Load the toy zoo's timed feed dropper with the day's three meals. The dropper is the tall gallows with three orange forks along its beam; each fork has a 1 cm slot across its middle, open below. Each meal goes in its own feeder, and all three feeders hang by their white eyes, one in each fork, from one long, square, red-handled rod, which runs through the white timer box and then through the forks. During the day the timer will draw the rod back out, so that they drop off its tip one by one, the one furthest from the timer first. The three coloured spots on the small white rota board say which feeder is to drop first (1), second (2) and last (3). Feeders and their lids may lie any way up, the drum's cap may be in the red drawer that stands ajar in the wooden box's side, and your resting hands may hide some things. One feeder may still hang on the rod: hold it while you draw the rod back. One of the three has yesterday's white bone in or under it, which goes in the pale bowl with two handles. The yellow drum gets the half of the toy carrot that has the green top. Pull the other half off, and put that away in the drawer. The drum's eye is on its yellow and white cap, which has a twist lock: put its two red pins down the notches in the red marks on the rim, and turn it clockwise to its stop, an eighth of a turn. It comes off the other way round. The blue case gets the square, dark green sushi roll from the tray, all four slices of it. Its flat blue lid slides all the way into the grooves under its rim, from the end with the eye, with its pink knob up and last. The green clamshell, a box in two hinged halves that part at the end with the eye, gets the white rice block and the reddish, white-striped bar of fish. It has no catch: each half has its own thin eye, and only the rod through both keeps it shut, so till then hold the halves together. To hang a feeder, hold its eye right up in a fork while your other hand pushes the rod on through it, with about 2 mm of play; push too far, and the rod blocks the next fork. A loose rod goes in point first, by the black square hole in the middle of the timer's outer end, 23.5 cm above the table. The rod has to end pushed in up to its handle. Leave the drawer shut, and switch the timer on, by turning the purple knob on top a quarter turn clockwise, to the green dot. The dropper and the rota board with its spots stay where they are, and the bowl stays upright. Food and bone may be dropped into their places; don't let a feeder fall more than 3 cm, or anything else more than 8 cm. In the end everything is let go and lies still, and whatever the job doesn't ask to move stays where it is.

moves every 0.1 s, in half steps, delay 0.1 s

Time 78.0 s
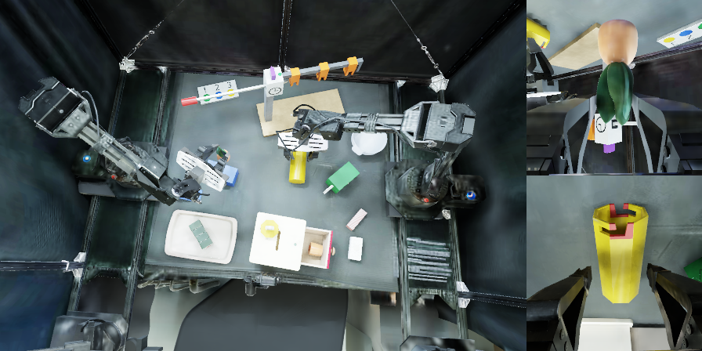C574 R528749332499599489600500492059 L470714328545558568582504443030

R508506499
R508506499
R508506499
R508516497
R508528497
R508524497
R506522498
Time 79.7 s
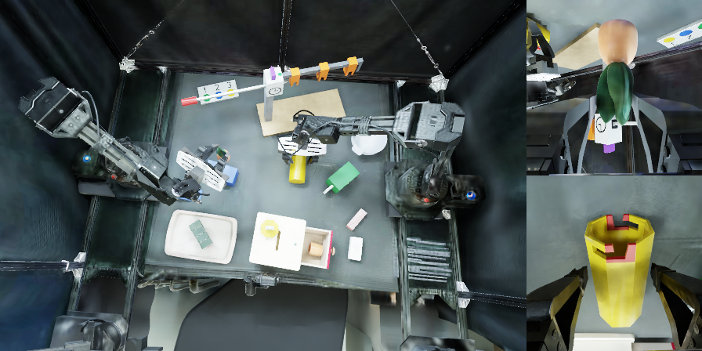C574 R528758332499599489600500491064 L470714328545558568582504443030

R506504496
R504504496
R506504496
R506504496
R506504496
R506504496
R506504496
R504502498
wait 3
R502500498500498500460
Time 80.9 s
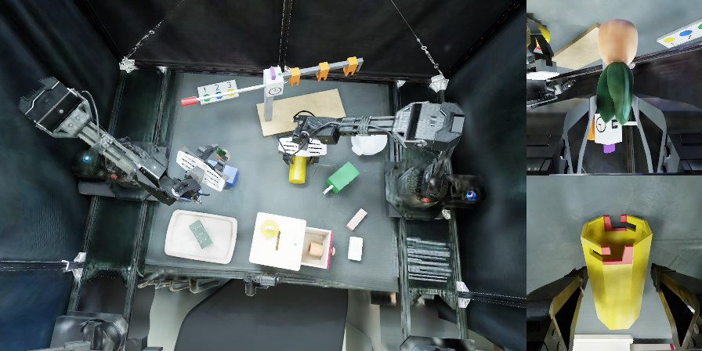C574 R529758332499599489600500491064 L470714328545558568582504443030

R502500498500500500460
R500500498500500500460
R500500498500500500460
R500500498500500500460
hold
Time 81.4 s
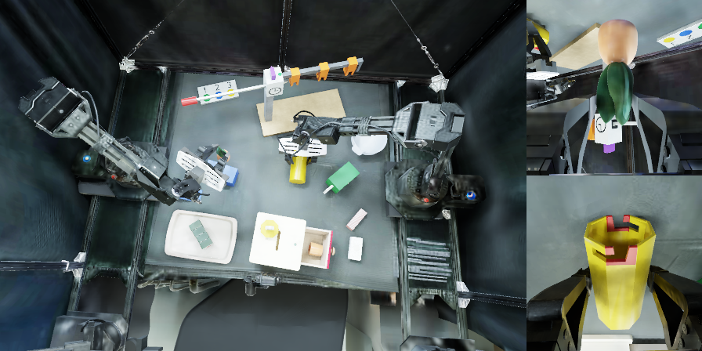C574 R529758332499599489600500491052 L470714328545558568582504443030

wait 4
R500480498
R500460498
R492446506504496506490
R481436513509492513490
R470444526518484525490
R462456530522476531490
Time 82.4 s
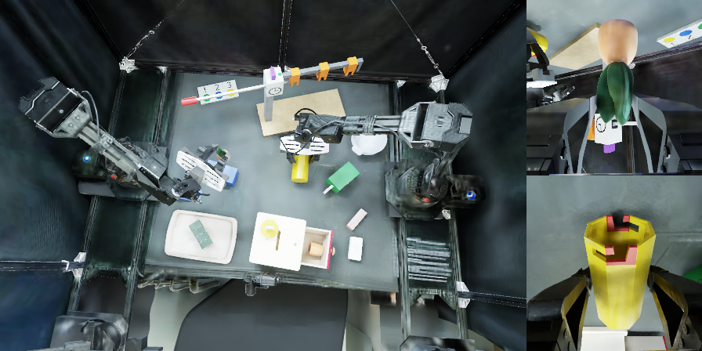C574 R530753332499600491600501495052 L470714328545558568582504443030

R460466533524474535490
R464472530526472532490
R466472528526472532490
R466470526526472532490
R465470524526472530490
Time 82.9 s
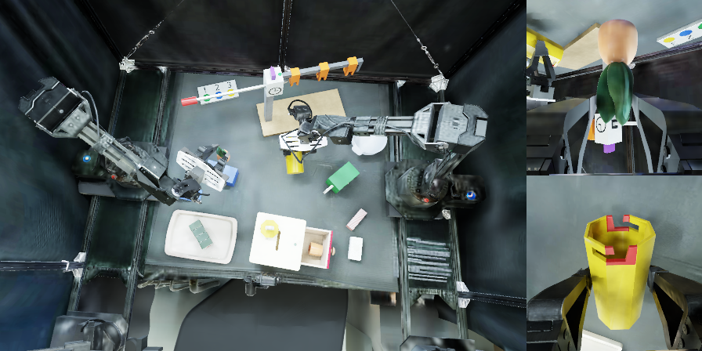C574 R523749338477597505596521517052 L470714328545558568582504443030

R465470524526472530490
R467468520528472530490
R467466516528472532490
R469468514528472532490
R469468510528472530490
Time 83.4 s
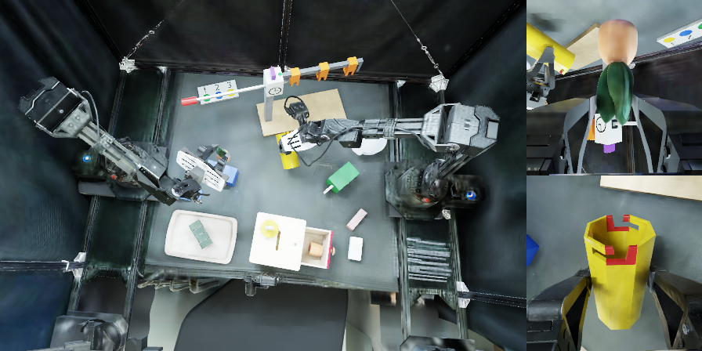C574 R517746342456588516584534542052 L470714328545558568582504443030

R470468508528474530490
R472468504528474532490
R474468502530474532490
R476468500530476532490
R480472495532478534490
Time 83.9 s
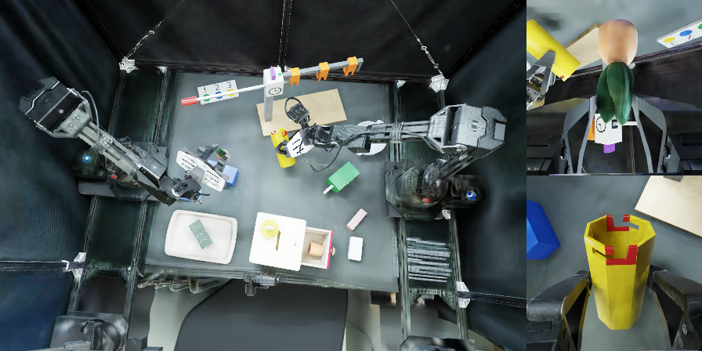C574 R513743342436574521566538565052 L470714328545558568582504443030

R482474493534482534490
R484480499534494536490
R486484501534500534490
R490496503536506528490
R490502503538512524490
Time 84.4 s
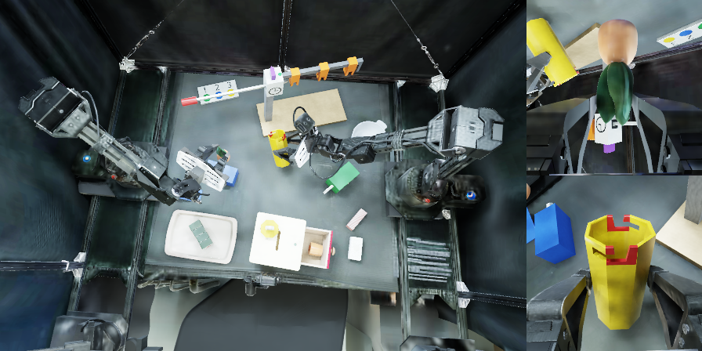C574 R510740341419550530549531581052 L470714328545558568582504443030

R486500497539514520490
R481498491541516515490
R477490481541514513490
R470478474543514513490
R468472468537510516490
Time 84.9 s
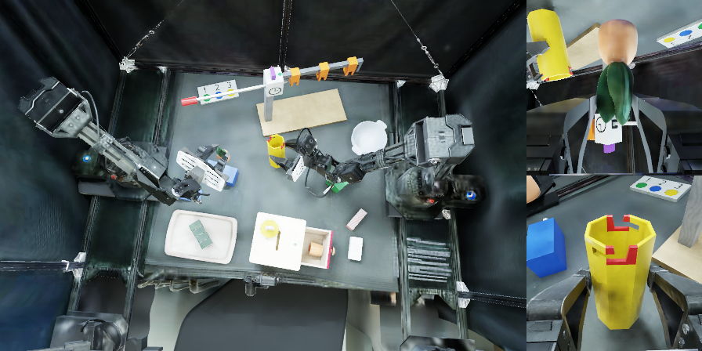C574 R507740338418528549554510584052 L470714328545558568582504443030

R470474466531506514490
R474478472525504512490
R479484481517502509490
R485494491508502507490
R492502499504502504490
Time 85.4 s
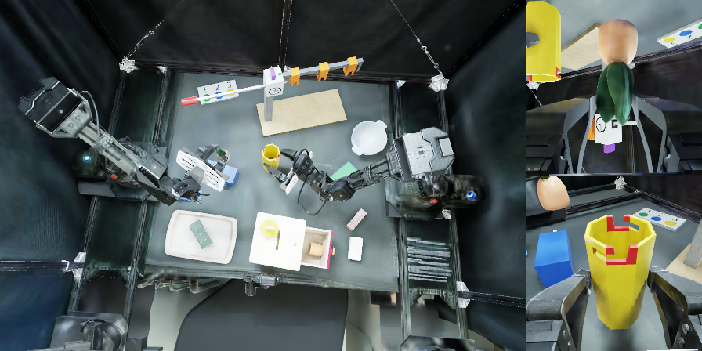C574 R503738332418513556556497583052 L470714328545558568582504443030

R492506501
R492508501
R490506499
R492506499
R492502499500500506490
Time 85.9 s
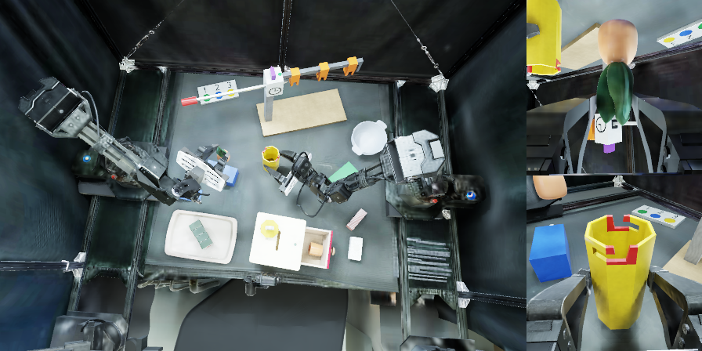C574 R503742332419513557557495582052 L470714328545558568582504443030

R492496499500500506490
R490492499498500506490
R490492497
R490492497
R492492499
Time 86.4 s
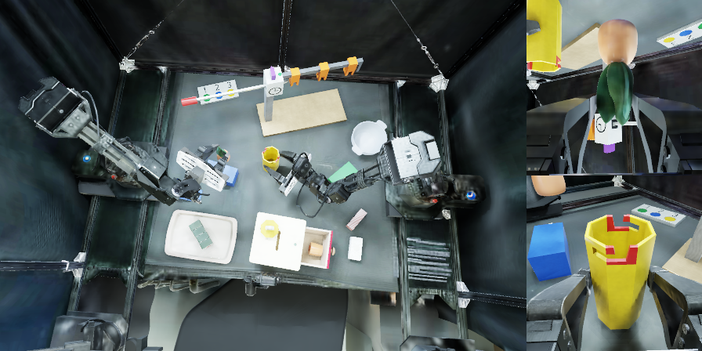C574 R503742332419512557557496582052 L470714328545558568582504443030

R492492499
R492490499
R492492499
R492490499
R492492499
R492490499
R492492499
R492490499
R492490499
R492490499
R492490499
R492490499
R494492498
R494494498
R496496500
R500498500
hold
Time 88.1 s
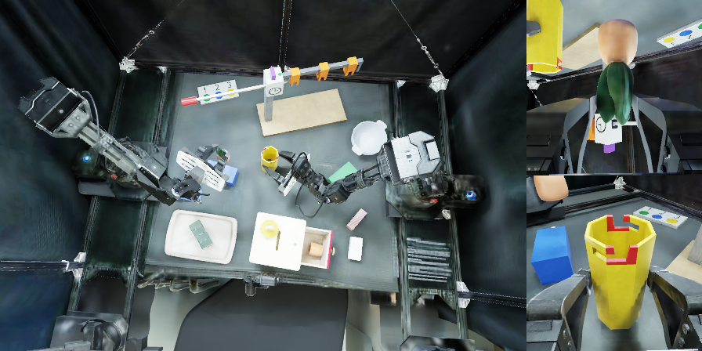C574 R502742332418511557557497582052 L470714328545558568582504443030

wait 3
R500508500 L528492500496504500490
R500518498 L558486502494508500490
R500518498 L556486502494506500490
R500520498 L563484506494506500490
R500524498502498498490 L570482504494508500490
R500518498 L583480507494510498490
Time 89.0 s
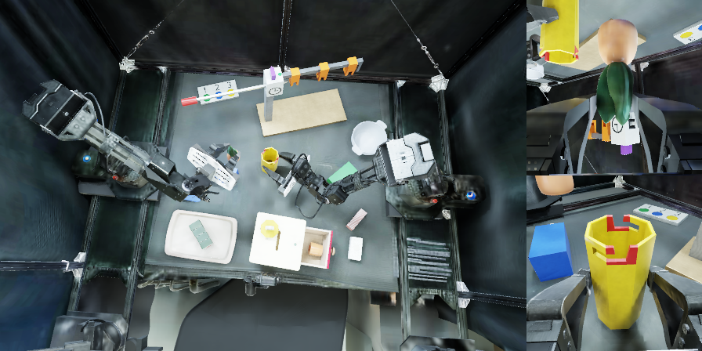C574 R502744332418511557557497582052 L480712328548561563578504437030

R498510498 L587478508496512498490
R500504500 L560484504498510498490
R500504502 L559482506498510496490
R500504500 L562478504500512494490
R500504502 L563476506500510494490
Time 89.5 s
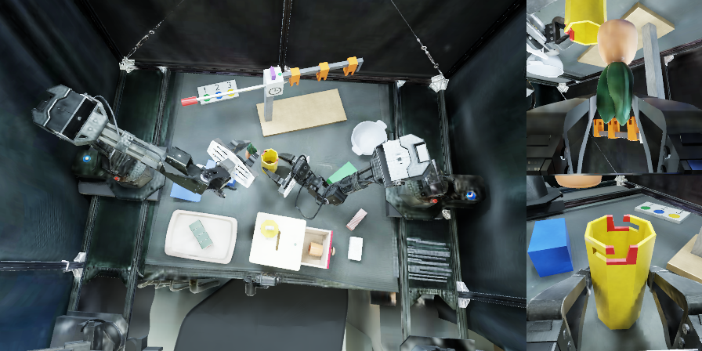C574 R502746331418511556556497583052 L494710329553562558572504430030

R500504502 L554482505500510494490
L548486503497510492490
L542488503497508492490
L530488506500504494490
L518496505
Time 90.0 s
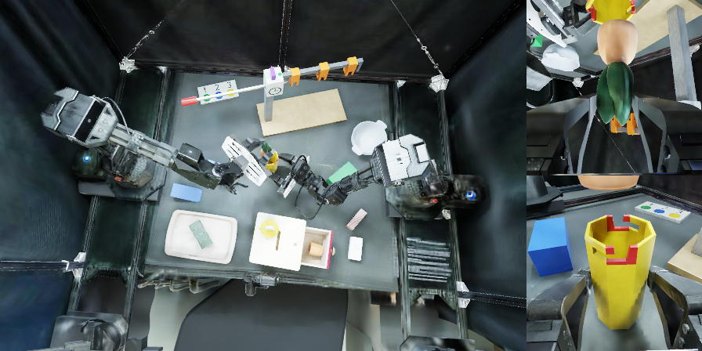C574 R502746331418511556556496583052 L504708329559560554566502425030

L510502503
L506506504
L504508506
L500514506
L500514506
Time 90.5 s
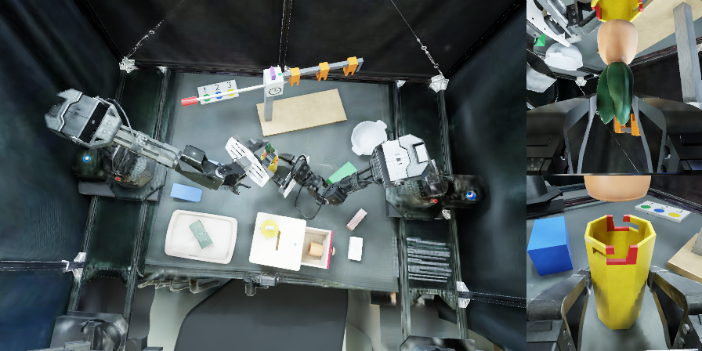C574 R502746331418511556556496583052 L506710328560559553565502424030

L500510506
L500504506
L499500508
L500498506
L499498508
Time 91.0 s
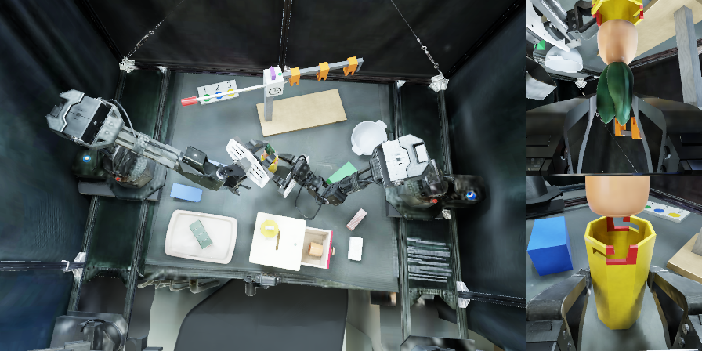C574 R502746331418511556556496583052 L506712329560559553566502424030

L500498506
L500498506
L500498506
L500496506
L500496506
L500498506
L500498506
L498498506
L500496504
L500496504
L500496504
L500496504
L500496504
L500496504
L500496504
L500496500
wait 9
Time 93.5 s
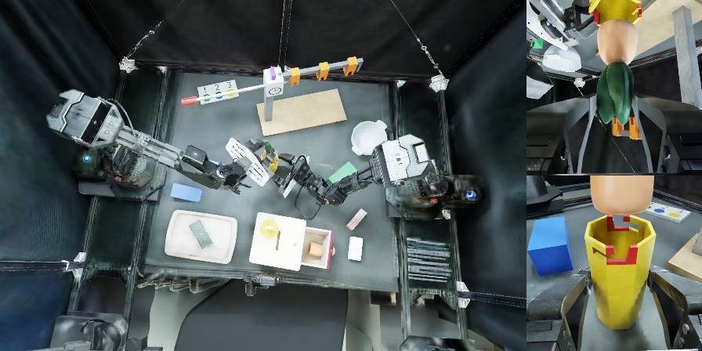C574 R502746331418511556556496583052 L506712329560559554566501425030

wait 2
L500512500500502502490
L500524502
L500536502
L498544504
L498548504
L498550504502500506490
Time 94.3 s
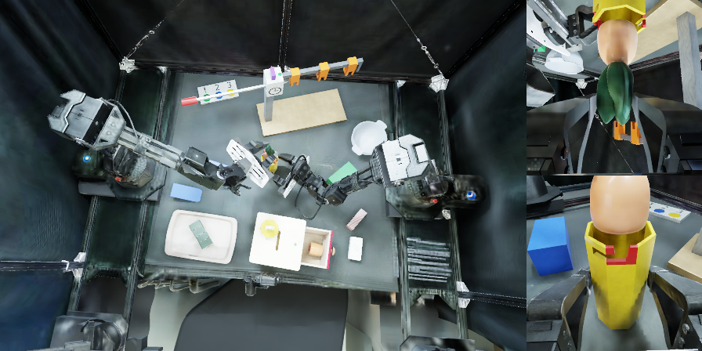C574 R502746331418511556556496583052 L506715329561559552565499424030

L498548504
L496548504
L496538506
L496542504
L496546502
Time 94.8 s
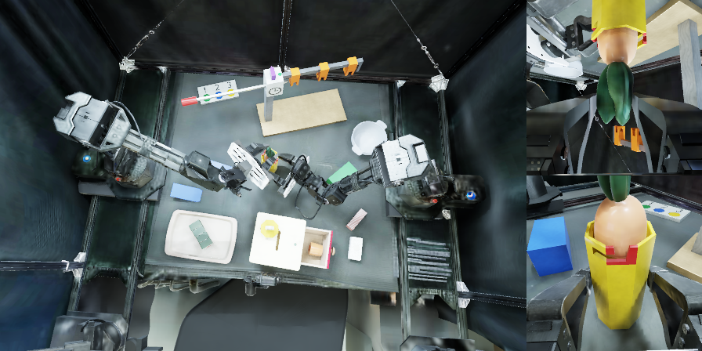C574 R502746332418511556556497583052 L506721329561559553566500424030

L496542502
L496528504
L496528504
L496528504
L496532504
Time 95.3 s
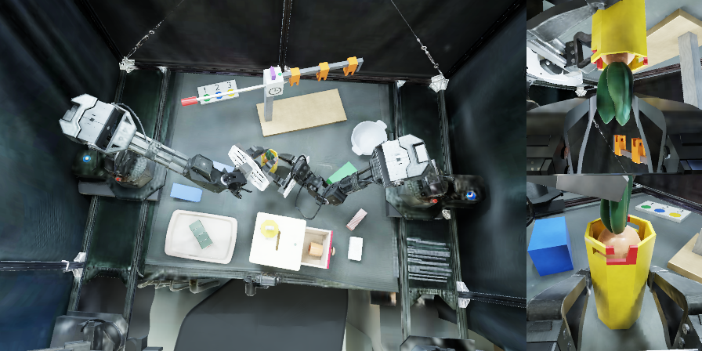C574 R502746331418511556556497583052 L506726329561560553565500424030

L496532504
L496526504
L496520502
L496516504
L496516504
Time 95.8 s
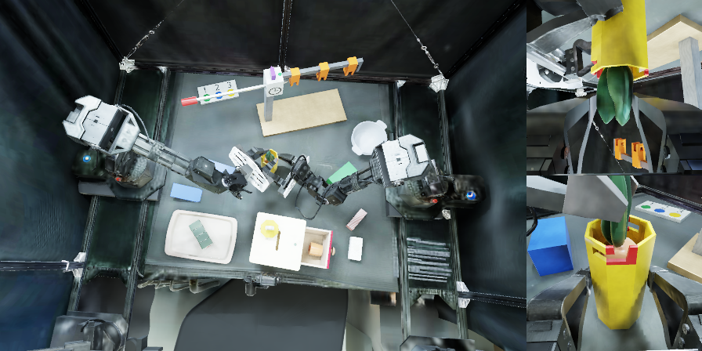C574 R502746331418511556556497583052 L506728329561560553565500424030

L496516504
L494516504
L494514504
L496514504
L496514504
L496514504
L496514504
L494514504
L496510504
L496506504
L498504502
L498506502
L498504502
L498504502
L498504502
L498504502
L498504502
L498504502
L498504502
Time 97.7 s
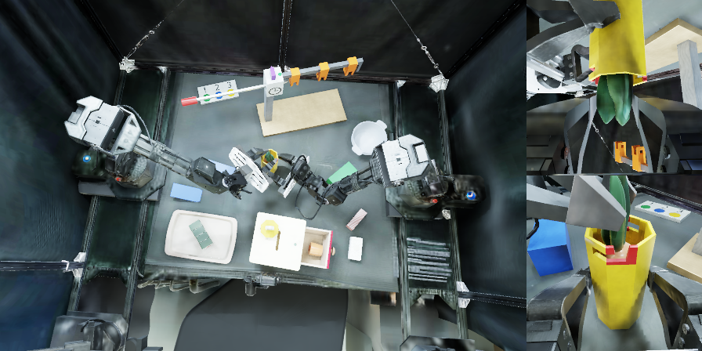C574 R502746331418511556556497583052 L506730329560560553565501424030

hold
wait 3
L500502500500500500514
L500500500500500500512
L500500500500500500510
hold
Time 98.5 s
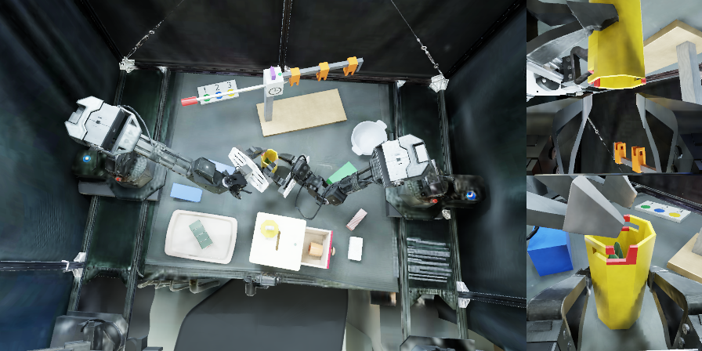C574 R502746331418511556556497583052 L506730329560560553565502424040

hold
hold
L496480496
L494460492
L491446487498498496500
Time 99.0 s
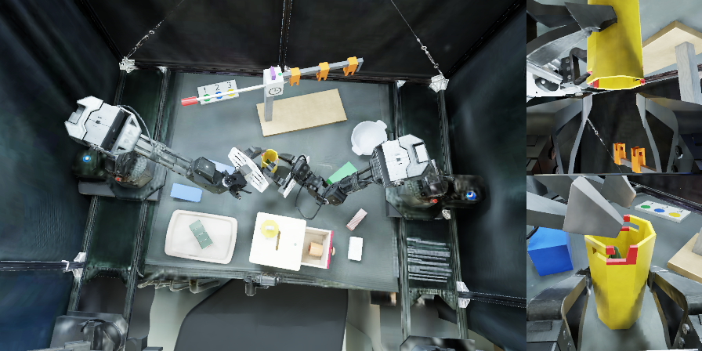C574 R502746331418511556556497583052 L505730330559561553566503425040

L493438482494494492500
L498450476485484489500
L500466476479474487500
L503476478475466486500
L503482478475464486500
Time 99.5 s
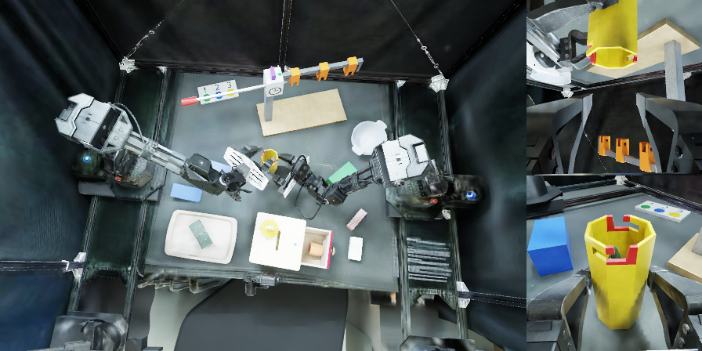C574 R502746331418511556556497583052 L503722328554563556575494434040

L503488478475464488500
L501492478475464488500
L503490478475464488500
L502490474475464488500
L502490474477464487500
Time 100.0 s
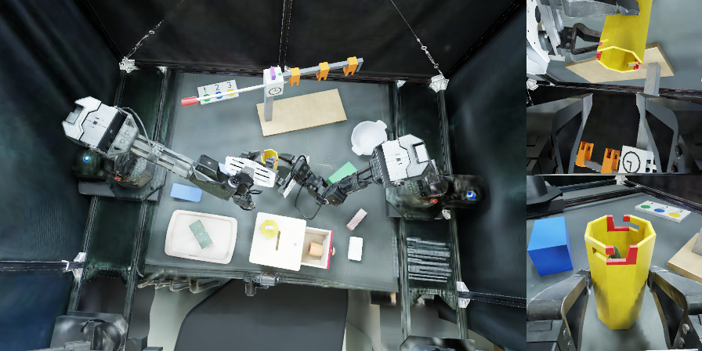C574 R502746331418511556556497583052 L502721326542569558590478461040

L500490472477464487500
L502490468477464487500
L502490468477464487500
L504490466477464487500
L504488464477464487500
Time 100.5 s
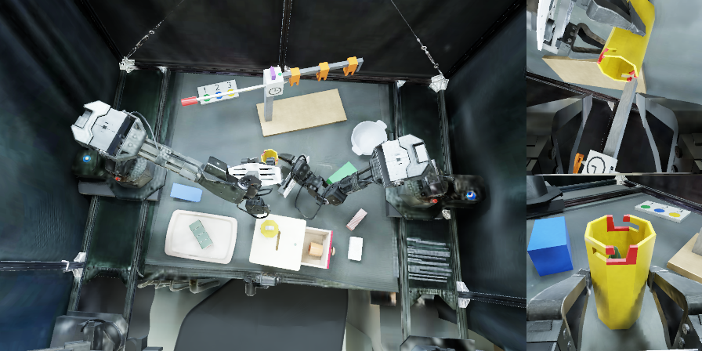C574 R502746331418511556556497583052 L501721323530576557594467493040

L504488462475462490500
L503488460475462490500
L505488460477462487500
L505488460477462487500
L505486456477464489500
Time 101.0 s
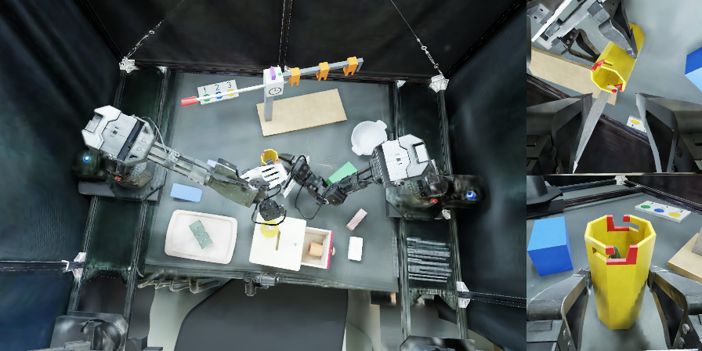C574 R502746331418511556556497583052 L501720317519583552589463528040

L505482454477462489500
L507482451477462489500
L507482451475462490500
L509482447475462490500
L509480445475462490500
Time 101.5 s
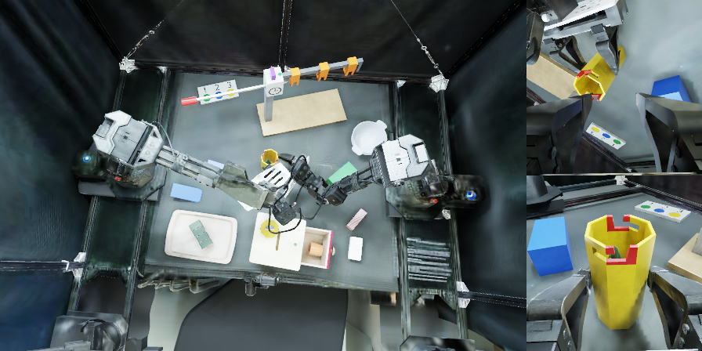C574 R502746331418511556556497583052 L501719309509590542574465558040

L510478443477462489500
L510476441477462489500
L510476435475462492500
L510474433475464492500
L510474429475464492500
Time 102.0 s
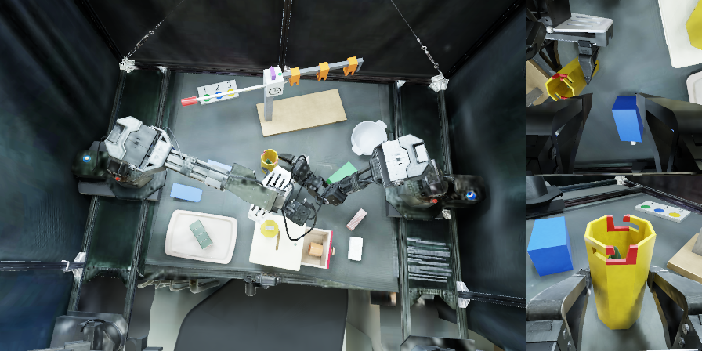C574 R502746331418511556556497583052 L502717299502596529549474583040

L509474425475464492500
L509472419475464492500
L507472417475466492500
L504476440482480493500
L503478446484484495500
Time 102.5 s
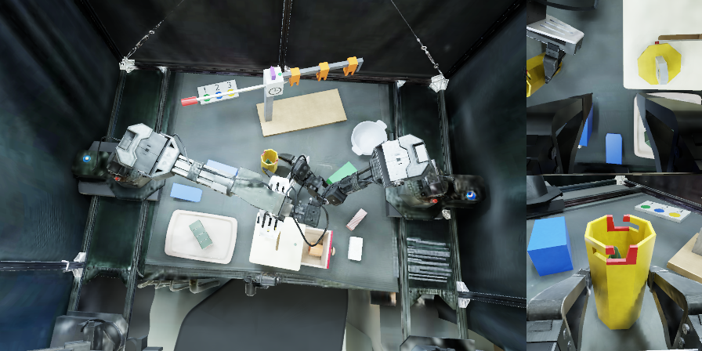C574 R502746331418511556556497583052 L503715286499599514522487597040

L505478446484484495500
L505480448486484495500
L501482450488488495500
L500482464490494495500
L500490474494498494500
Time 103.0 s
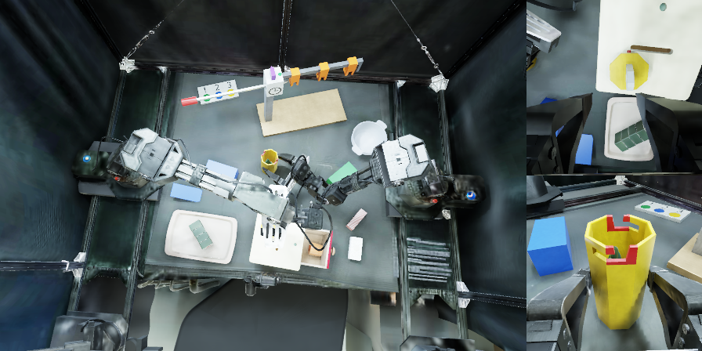C574 R502746331418511556556497583052 L503714278498600505509495599040

L503496480496498494500
L501502482496500496500
L499506482
L499508484496500496500
L497506484
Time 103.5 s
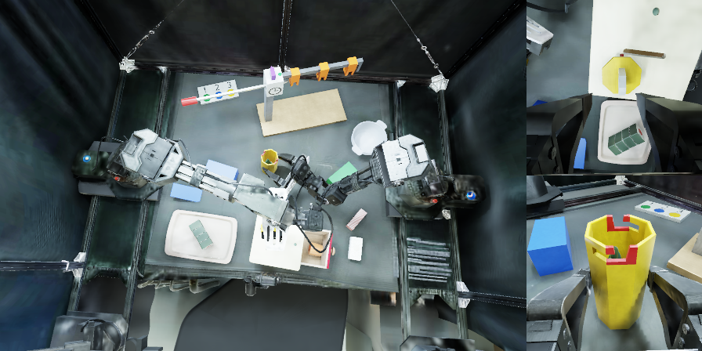C574 R502746331418511556556497583052 L504716276499600503507497600040

L497498484
L497490486
L497484486
L497484486
L497484486
L497484486
L497484486
L497484488
L497484486
L497484486
L497484486
L497482488
L497482486
L497484486
L497484486
L497482486
L497484486
L497482486
L497482486
L497484488
L497484486
L497484486
L497482488
L497484486
L497484486
L497484488
L497484486
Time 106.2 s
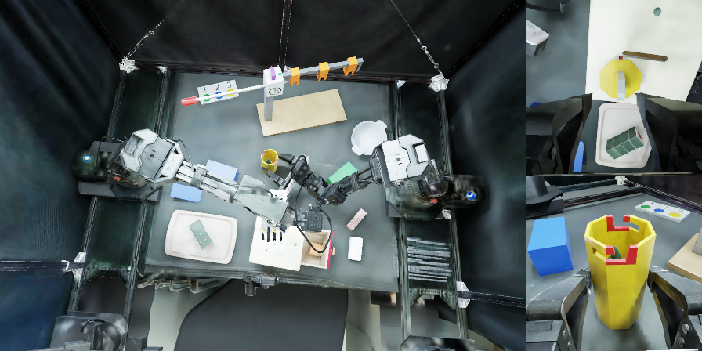C574 R502746331418511556556497583052 L504718276499600503507497600040

L497484490
L500484494
L500484498
L500484498
L500486498
L500486498
L500484498
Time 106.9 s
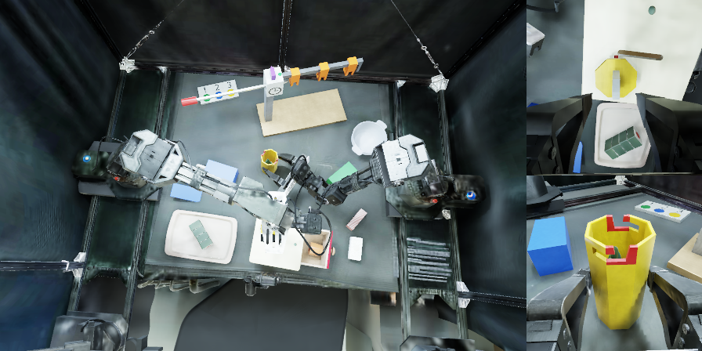C574 R502746331418511556556497583052 L504718274499600503507497600040

L500486498
L500488498
L500488498
L500488498
L500488498
L500488498
L500488498
L500490498
L500492498
L500492498
L500492498
L500492498
L500492498
L500492498
L500492498
L500494498
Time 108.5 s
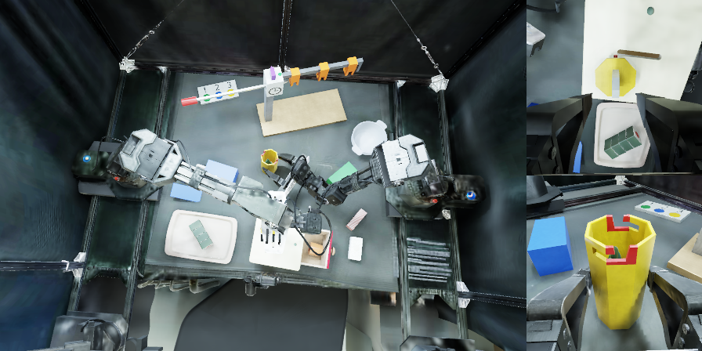C574 R502746331418511556556497583052 L504717274500600502507498600040

L500494500
hold
hold
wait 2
L500510500500500500496
L502522500
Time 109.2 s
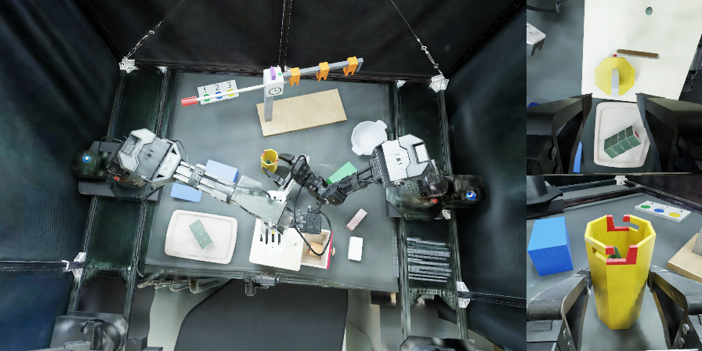C574 R502746331418511556556497583052 L504716274501600502507498600040

L500532500
L498536500
L498534500
L498530500
L498526500
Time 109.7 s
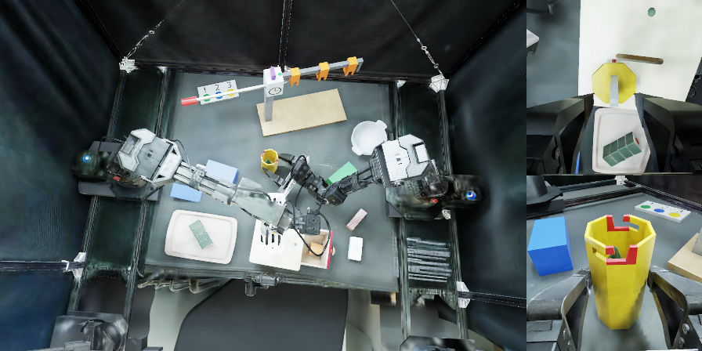C574 R502746331418511556556497583052 L504722274501600502507498600037

L498516502
L498518502
L498522502
L498522502
L498520502
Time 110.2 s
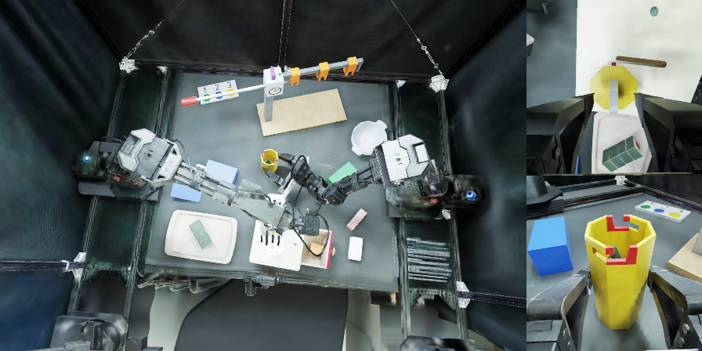C574 R502746331418511556556497583052 L504725274501600501507498600037

L498516502
L498512502
L498510502
L498508502
L498508502
L498508502
L498508502
L498508502
L498508502
L498508502
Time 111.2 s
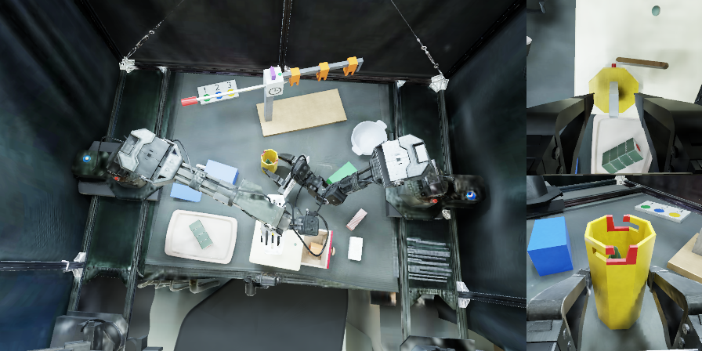C574 R502746331418511556556497583052 L504726274501600501507498600037

L498508500
L500506500
L500504500
hold
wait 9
L500502500500500500462
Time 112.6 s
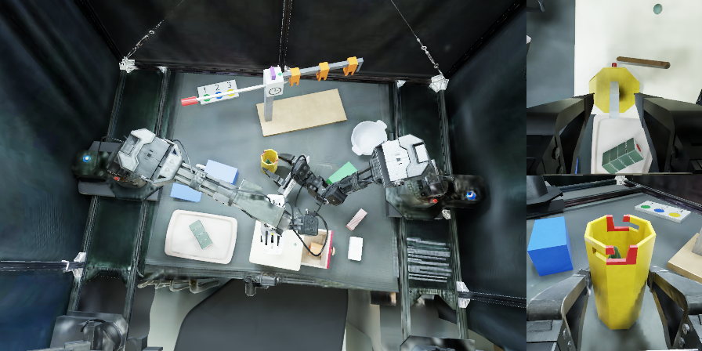C574 R502746331418511556556497583052 L504727274501600502507498600037

L500502500500500500462
L500502500500500500477
L500500500500500500493
L500500500500500500493
L500500500500500500493
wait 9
L500482500
L500464500
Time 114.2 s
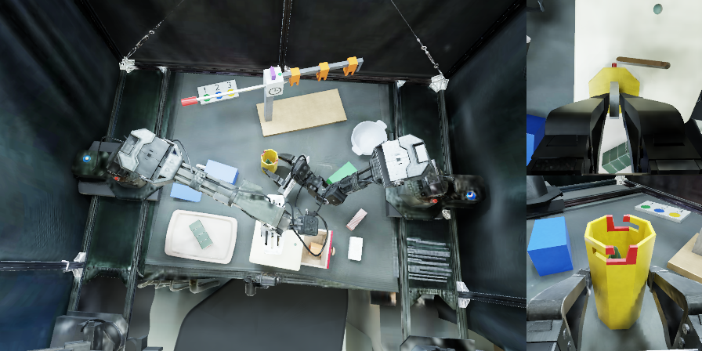C574 R502746331418511556556497583052 L504727274501600502507498600007

L502452506500502500493
L507448512
L505464540500512502493
L506476566500520502493
L509480572500516500493
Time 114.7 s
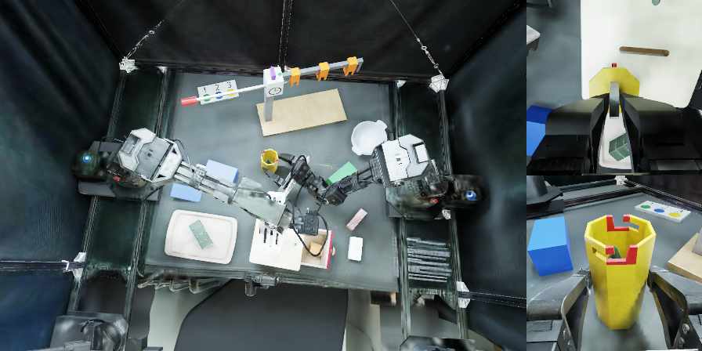C574 R502746331418511556556497583052 L503722277498600503513497599007

L503482580500514502493
L499484582498518502493
L499486576498518502493
L497484580496518502493
L497482584496522500493
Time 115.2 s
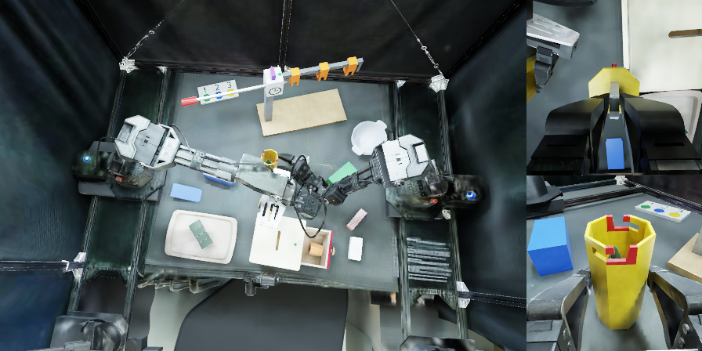C574 R502746331418511556556497583052 L503721292495600504528498596007

L498482588494522500493
L500480590494520498493
L502478590494518496493
L503478584496518494493
L505480584497516492493
